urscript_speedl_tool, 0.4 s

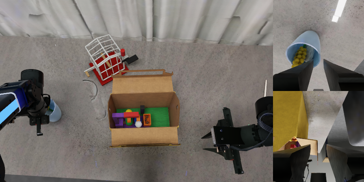R 191 632 101, -70 71 -2, 3 0 -100, 29. L -355 750 222, -24 97 2, 16 6 -98, 22. Camera 873, -2 92 39, 100 2 0

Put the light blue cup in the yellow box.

speedl(in_tool([0.000, 0.000, 0.000, 0.00, 0.00, 0.00]), a=5) # right
rq_move(167) # right
speedl(in_tool([0.006, 0.000, 0.027, 0.00, 0.00, 0.00]), a=5) # left
rq_move(190) # left
